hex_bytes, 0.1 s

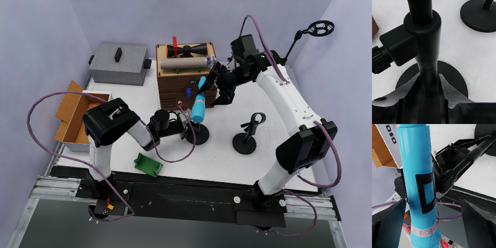R 90 571 480, -57 78 27, 73 63 -27, 67. L 67 778 474, 93 15 34, 34 -1 -94, 17. Camera 849, 2 85 53, 100 -2 0

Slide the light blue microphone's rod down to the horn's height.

7FF8047E5800800800377800800800800800800FFF
